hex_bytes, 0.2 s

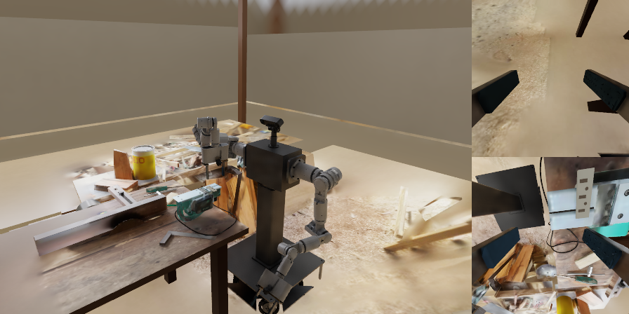R -119 720 1660, -1 100 0, -84 -1 -54, 94. L 119 1227 1170, -55 67 -50, -69 -2 73, 94. Base. Camera 930, 0 34 94, 100 0 0

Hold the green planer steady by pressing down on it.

80080080080080080000080080080080080080000087B7F8829
